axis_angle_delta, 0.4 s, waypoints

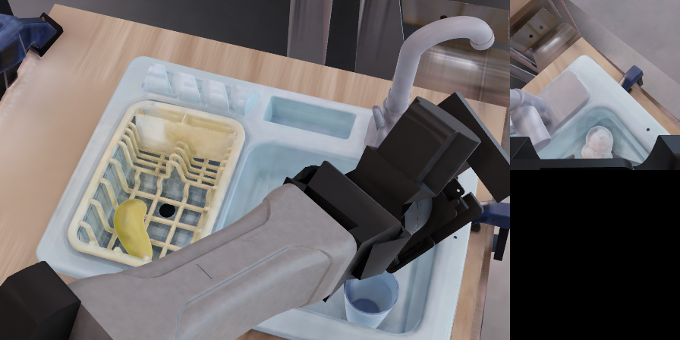R 417 -198 77, 65 -22 -73, -59 -76 -29, 45. Camera 35 -179 748, 50 15 -85, 29 -96 0

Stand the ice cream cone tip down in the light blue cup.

position: 1.3 -0.5 -2.8; rotation: 0.13 0.91 -0.39 1.5; gripper: 4.5
